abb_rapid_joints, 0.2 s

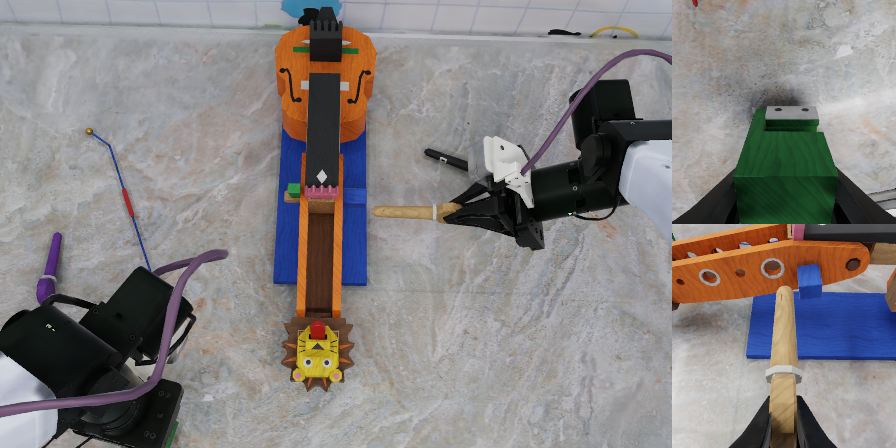R joints 3 117 87 -51 -60 -83, 398 -141 118, 4 86 -51, 100 -2 4, 11. L joints -34 74 48 -61 0 -19, 170 192 72, 4 -3 -100, -25 -97 1, 42. Camera 1 8 841, 47 -2 -88, 1 -100 2
T_ROB_R: MoveAbsJ [3.1,117.2,86.7,-50.9,-59.6,-82.6], vmax, fine, tool0;
T_ROB_R: g_MoveTo 10.7;
T_ROB_L: MoveAbsJ [-33.9,73.7,48.0,-61.4,-0.2,-18.7], vmax, fine, tool0;
T_ROB_L: g_MoveTo 42.0;

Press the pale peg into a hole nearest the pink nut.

T_ROB_R: MoveAbsJ [2.5,118.8,86.8,-54.3,-60.3,-85.4], vmax, fine, tool0;
T_ROB_R: g_MoveTo 0.0;
T_ROB_L: MoveAbsJ [-33.4,74.5,47.3,-63.2,-0.6,-18.1], vmax, fine, tool0;
T_ROB_L: g_MoveTo 0.0;
